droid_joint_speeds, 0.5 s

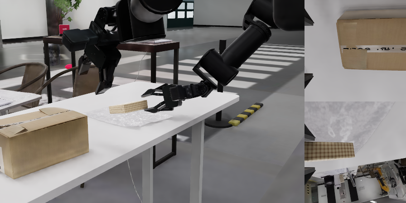R joints -33 -13 88 -57 12 22 -34, 484 -4 53, 89 35 -30, 35 -10 93, 43. L joints 0 60 -31 -121 142 -39 47, 419 318 185, 53 -4 -85, 85 -6 53, 75. Camera -291 961 373, 59 -77 -25, -79 -61 0

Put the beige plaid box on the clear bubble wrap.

[0.08, -0.52, 0.01, -1.13, 0.10, 0.60, 0.10, 0.59, 0.00, 0.00, 0.00, 0.00, 0.00, 0.00, 0.00, 0.29]
